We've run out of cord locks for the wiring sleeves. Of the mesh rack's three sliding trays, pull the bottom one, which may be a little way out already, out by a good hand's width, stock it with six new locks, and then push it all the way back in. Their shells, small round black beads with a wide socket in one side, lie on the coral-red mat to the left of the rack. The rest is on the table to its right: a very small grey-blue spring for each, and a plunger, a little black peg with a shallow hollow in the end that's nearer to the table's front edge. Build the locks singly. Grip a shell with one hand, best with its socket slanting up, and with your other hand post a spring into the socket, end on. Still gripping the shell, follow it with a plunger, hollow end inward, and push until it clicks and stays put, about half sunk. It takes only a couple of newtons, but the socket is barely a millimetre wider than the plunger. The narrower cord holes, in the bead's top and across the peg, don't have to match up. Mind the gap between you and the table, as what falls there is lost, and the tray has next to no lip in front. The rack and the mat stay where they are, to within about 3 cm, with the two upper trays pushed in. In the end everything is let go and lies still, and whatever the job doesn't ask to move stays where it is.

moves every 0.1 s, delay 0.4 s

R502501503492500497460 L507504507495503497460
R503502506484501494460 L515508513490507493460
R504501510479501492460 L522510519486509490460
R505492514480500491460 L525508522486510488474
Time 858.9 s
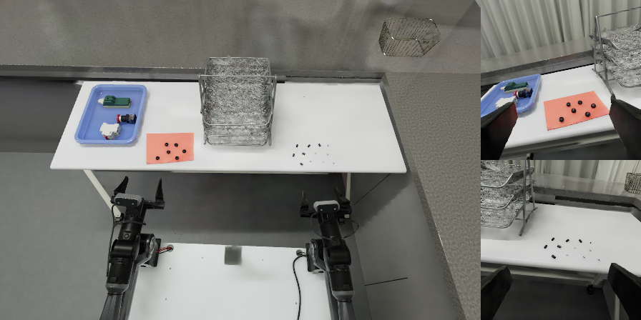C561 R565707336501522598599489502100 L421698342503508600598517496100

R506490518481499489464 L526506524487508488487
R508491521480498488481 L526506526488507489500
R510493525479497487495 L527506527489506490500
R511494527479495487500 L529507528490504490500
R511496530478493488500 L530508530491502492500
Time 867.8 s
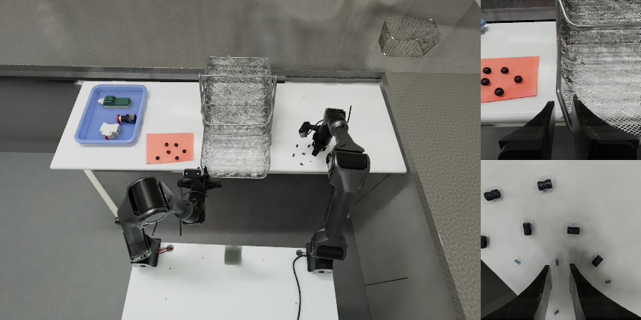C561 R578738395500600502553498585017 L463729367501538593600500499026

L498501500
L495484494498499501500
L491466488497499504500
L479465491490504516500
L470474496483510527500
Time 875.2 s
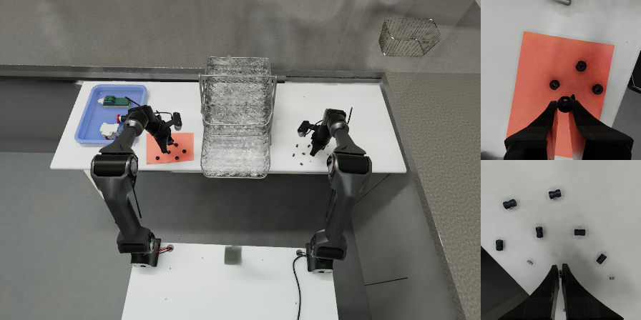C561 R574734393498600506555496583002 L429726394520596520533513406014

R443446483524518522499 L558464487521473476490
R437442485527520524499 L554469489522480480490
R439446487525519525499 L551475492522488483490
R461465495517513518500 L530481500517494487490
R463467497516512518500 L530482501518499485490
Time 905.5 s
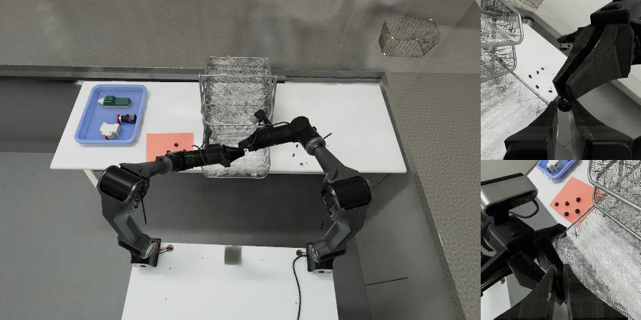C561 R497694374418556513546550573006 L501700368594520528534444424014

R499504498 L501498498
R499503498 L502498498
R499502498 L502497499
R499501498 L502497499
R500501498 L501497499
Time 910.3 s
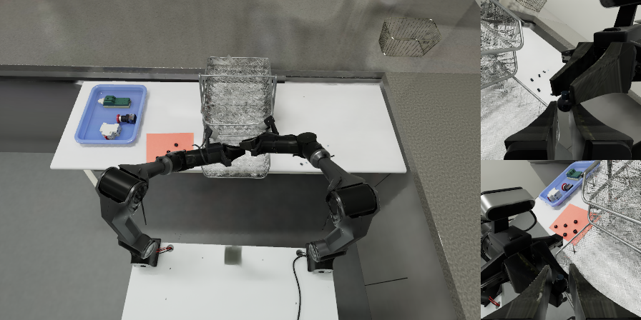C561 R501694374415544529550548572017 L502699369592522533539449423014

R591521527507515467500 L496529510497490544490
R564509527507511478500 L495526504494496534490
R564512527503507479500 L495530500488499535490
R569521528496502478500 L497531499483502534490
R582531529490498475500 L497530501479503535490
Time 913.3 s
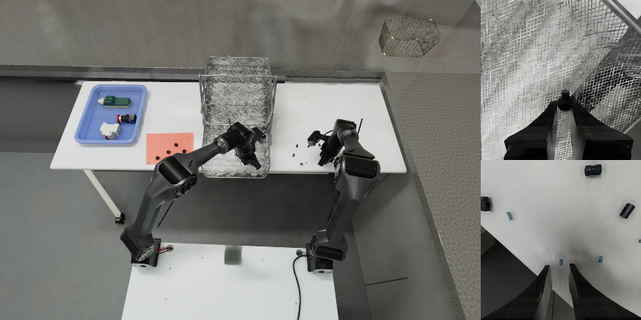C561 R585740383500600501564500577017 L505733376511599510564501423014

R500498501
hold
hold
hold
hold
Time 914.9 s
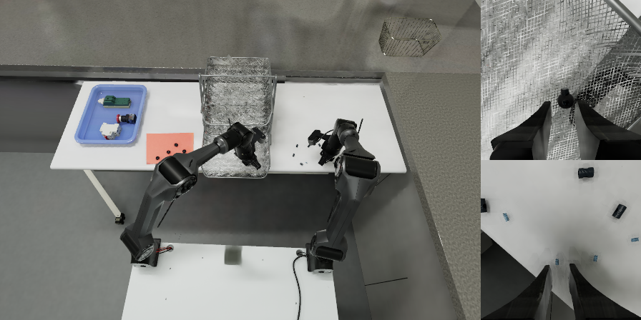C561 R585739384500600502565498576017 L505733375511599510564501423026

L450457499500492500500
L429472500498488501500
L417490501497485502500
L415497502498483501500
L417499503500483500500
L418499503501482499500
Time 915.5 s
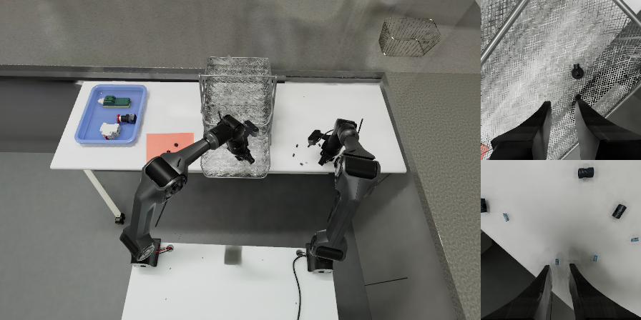C561 R585739384500600502565498576017 L495721375511599511568501427026

L420510506499490501500
L422520508497497504500
L430533511493508506500
L437542512491516506500
L456542510491516505500
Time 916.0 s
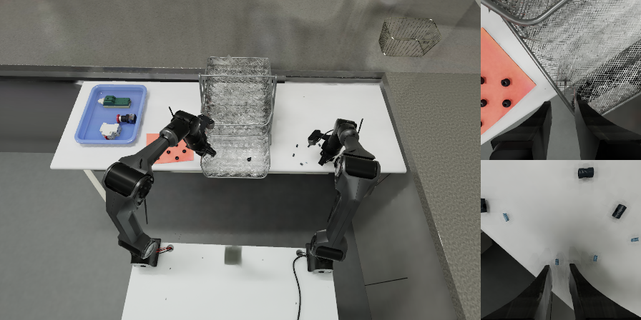C561 R585739384500600502565498576017 L454717377505599512585502447026

L472538507493513503500
L489531504496507502500
L498528502497504501500
L502526500497501500500
L504526497497500500500
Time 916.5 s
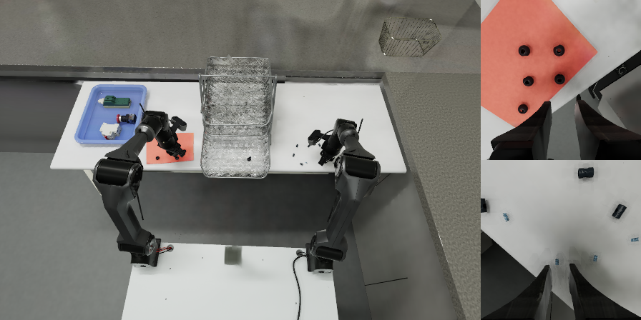C561 R585739384500600502565498576017 L431728382500600504577502436026

L504522497
L504519496
L504514496497501500500
L504512496497500500500
L503511495497500500500
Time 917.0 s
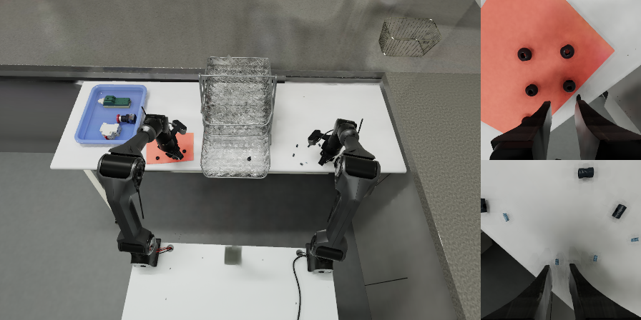C561 R585739384500600502565498576017 L430735383499600503574503433026

L503511495497500500500
L503510495497500500500
L503510495497501500500
L502508496
L502505498
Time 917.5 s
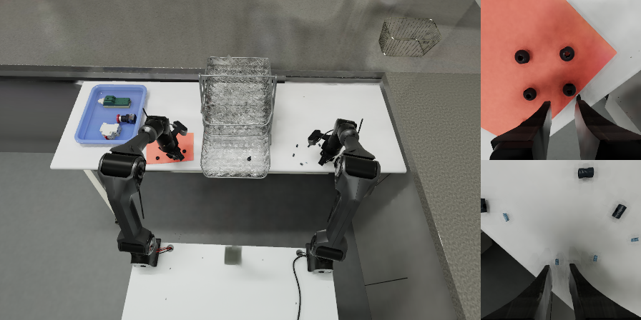C561 R585739384500600502565498576017 L430736384499600503574503433026

L501503499
hold
hold
hold
hold
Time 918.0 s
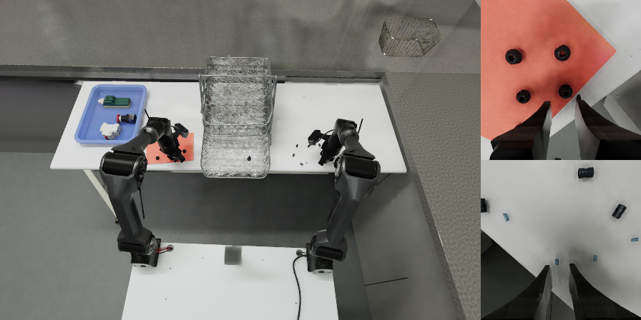C561 R585739384500600502565498576017 L430739383499600501574501433026

R497504500500506500500 L502504500
R495507501500513500500 L503508501500501500500
R494510501499511500500 L503511502
R495513499499506501500 L503511502
R496514497 L502510501
R497515496 L501508500
R497513496 L500505500
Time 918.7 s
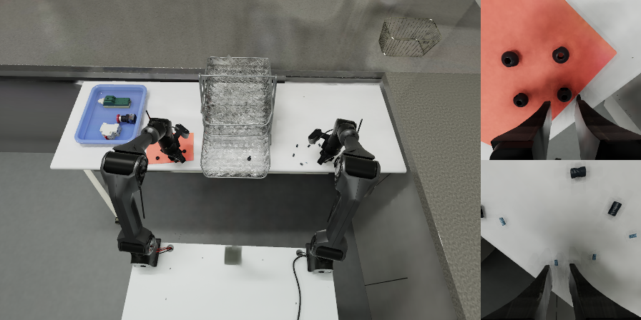C561 R585739384501600503571497571017 L431741383499600501573501432026

R497511496 L500502501
R498509496
R498509495
R497508495
R498507496
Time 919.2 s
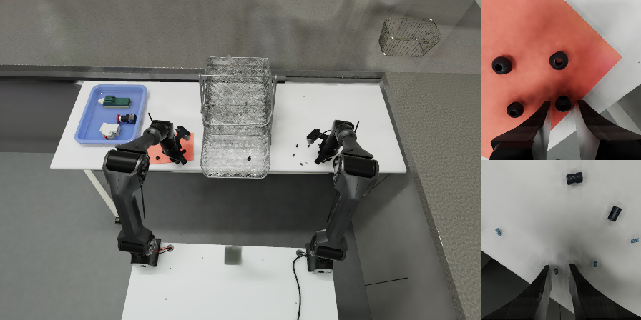C561 R584741385501600504572496569017 L431744383499600501573501432026

R498504498
R499502499
hold
hold
hold
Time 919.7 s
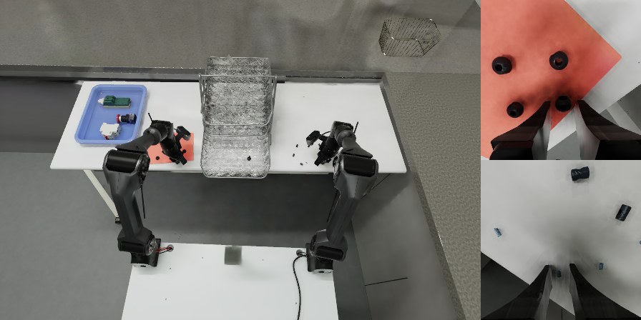C561 R584743384501600502572498569017 L431744383499600501573501432026

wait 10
R500500500500500500484 L500501500500500500481
R500500500500500499484 L500501500500500500481
L500502500500500500491
L500501499499500500495
L500501499499500500495
L500501499499500500494
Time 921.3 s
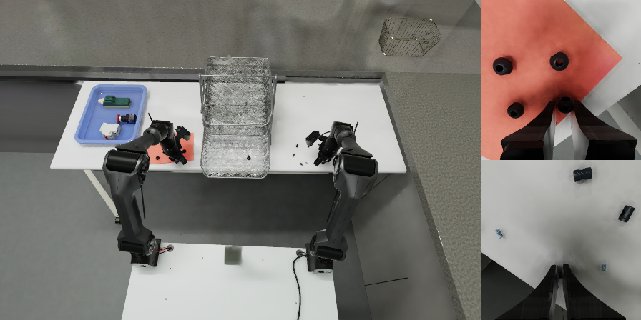C561 R583744384500600502573499569003 L431744383499600501573501432016

R493474499503501502499 L504475500503499496490
R485449498506502504499 L508448500506498492490
R487453499506501503499 L519439500515496484490
R490469500504501503499 L527439500522494478490
R495486501 L533446501528492475490
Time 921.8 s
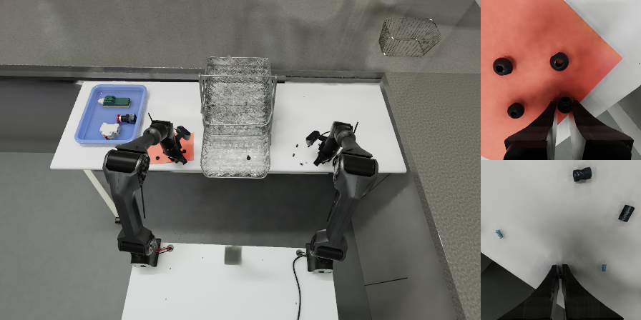C561 R583743384500600502573498568002 L432743383499600501573501432014

R497492502 L536448504531491474490
R475476500510504507499 L543445505535490478490
R451459498519507513499 L548442506538490481490
R435449497526508518499 L554448502537491486490
R429447499529508520499 L555454499534492489490
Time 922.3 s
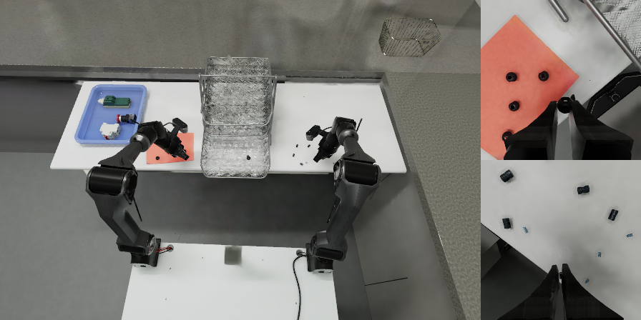C561 R580733384498600507573497568002 L441725382523594525577498437014

R431449499527508522499 L555463496530495488490
R455466503518506516499 L535472500521498488490
R457466504517506516499 L533475500520501486490
R473477506512505511499 L523477503516502488490
R459471505511503517499 L536474499515508479490
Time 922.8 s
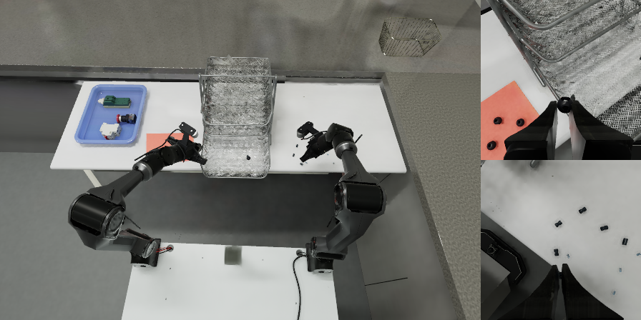C561 R560717380482593532579494561002 L463711379536568564583507445014

R469478507508503514499 L532476500511509481490
R457471506509502519499 L544476495510513473490
R441468504505497525499 L551476491504519468490
R428464503501492532499 L556474487498524463490
R423465502497487535499 L555474485489528463490
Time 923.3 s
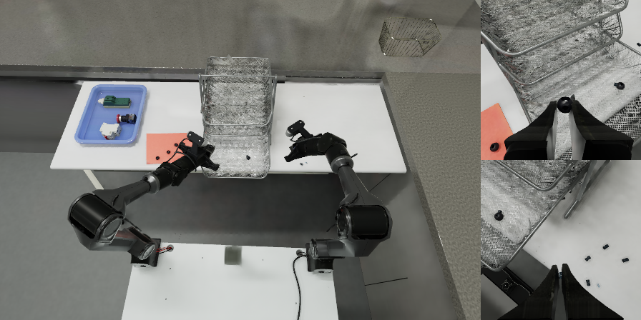C561 R543706378467582547581499558002 L473708377545552573584503445014

R423468502493484537499 L550473485484529465490
R427473501492483536499 L540472489485525472490
R431473500492484536499 L531473491488522478490
R453484496495489526499 L520475495493515484490
R475494493498495516499 L513477498496510488490
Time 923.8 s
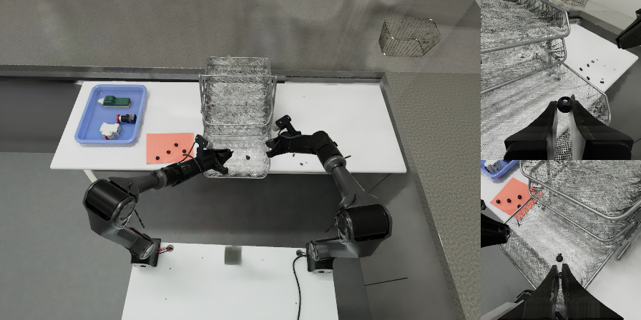C561 R519695377437564544571525566002 L491707371577534553563469429014

R488500492499498510499 L507478500499505491490
R493503492499499507499 L505477503501502492490
R494498496499499507499 L504477504503501492490
R495493499499500507499 L503477504503501492490
R494490500499500507499 L503478504504501492490
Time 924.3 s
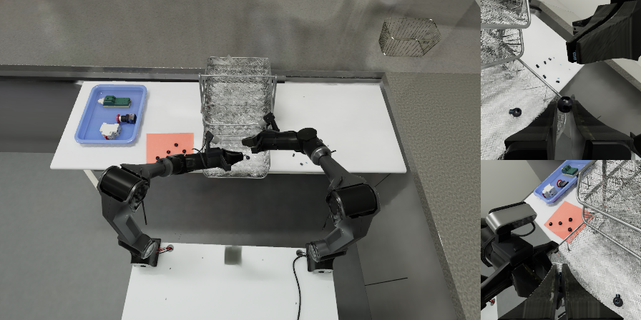C561 R500693375415545528550548573002 L500706367592527528539445426014

R494489500499500507499 L502482504503500494490
R494489501499499506499 L501488503502499496490
R494489501500499506499 L500492502
R494490500500499506499 L500495501
R495492500500499505499 L500496500
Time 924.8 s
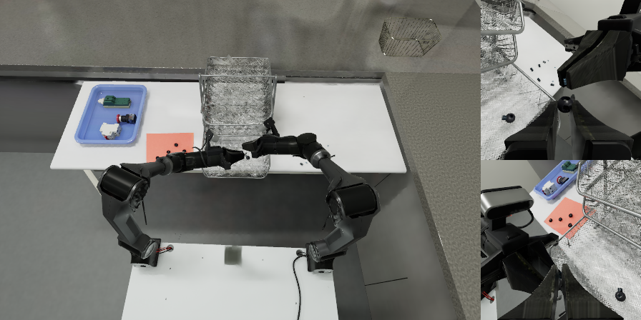C561 R500696374415545528549548572002 L501703367594523527535444425014

R497495500 L500497500
R498498500 L500498499
hold
hold
hold
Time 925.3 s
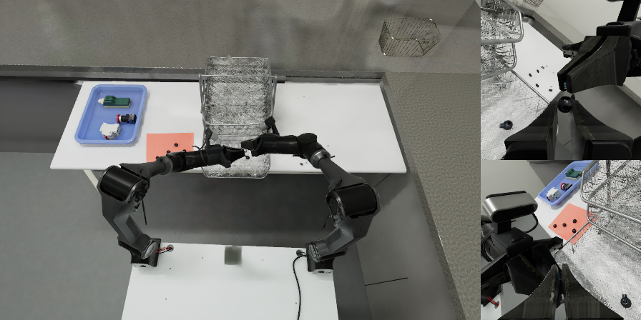C561 R499694374413540528547551572002 L501701368594521528535444425014

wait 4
R500502498
R499505496
R499507495
R500509494
R501507496
R502505498
R502503499
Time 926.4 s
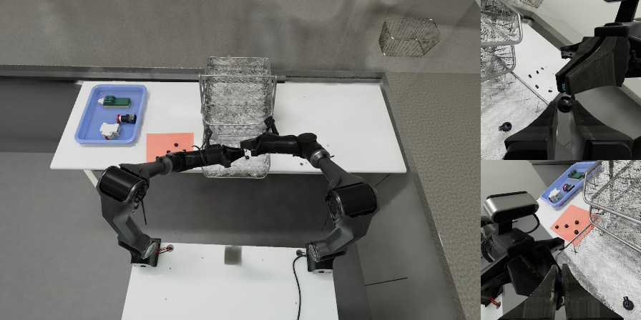C561 R499693374412539528546551573002 L501700368594520528534444425014

R502503499
R502503499
R502503499
R501502499
hold
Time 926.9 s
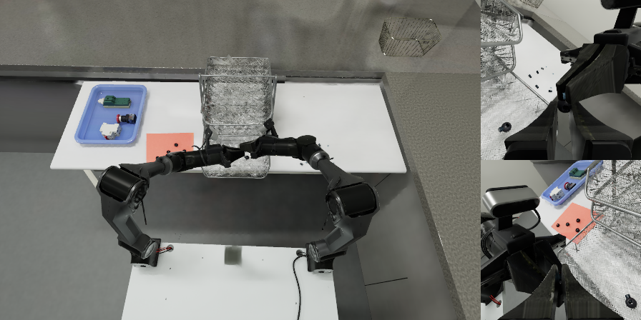C561 R498695373412539527545551573002 L501700368594520528534444425014

hold
hold
hold
hold
hold
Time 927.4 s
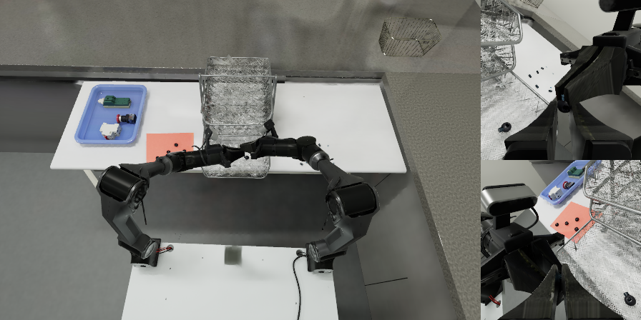C561 R499696372412540528546552572002 L501700368594520528534444425014

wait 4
R500500500500500500515
R500500500500500500515
R500500500500500500509
hold
hold
hold
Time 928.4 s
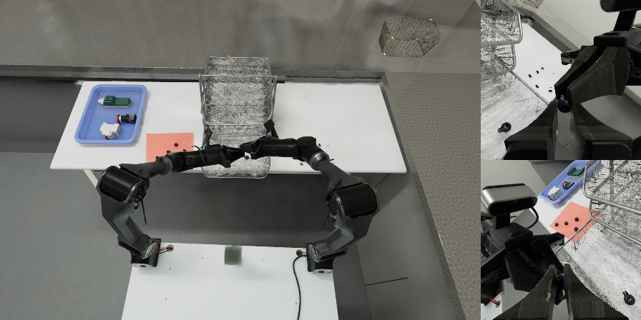C561 R499696372413540528546551572011 L501700368594520528534444425014

R500497503
R500494505
R500487509
R499481513
R522492513502505488500
R546506512504512477500
R565515514507518469500
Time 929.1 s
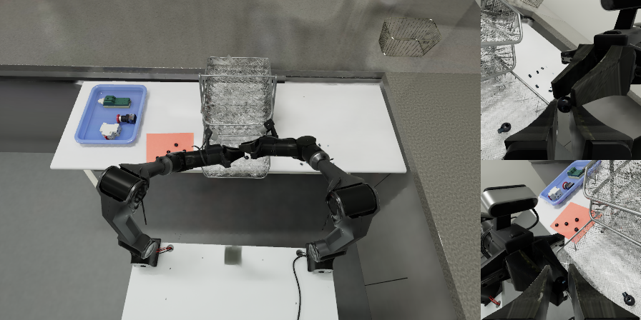C561 R498694373413540528546551572016 L501700368594520528534444425014

R573517517509521467500
R577523518508521467500
R579527519507520466500
R580537520502512465500
R580543521497505464500
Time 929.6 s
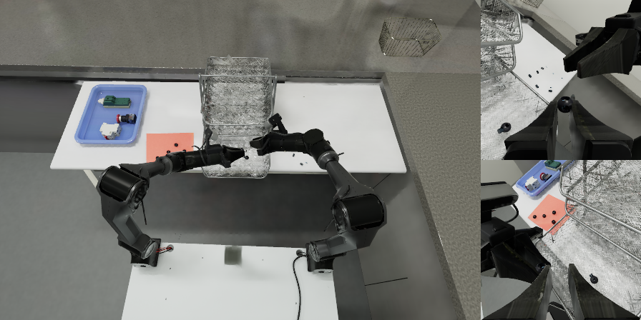C561 R511693375427557538562534570016 L501700368594520528534444425014

R573550520490497465500
R567554519483491467500
R560553517480488470500
R557550516480487472500
R549542514484487476500
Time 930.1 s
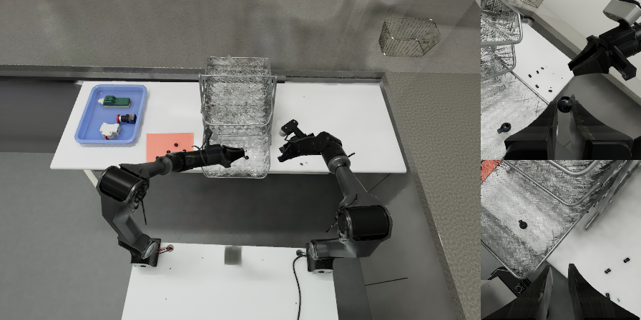C561 R538706377463583542577503563016 L501700368594520528534444425014

R542535512487489479500
R530528511492492484500
R522524509496494488500
R513521509499496492500
R507520509501497494500
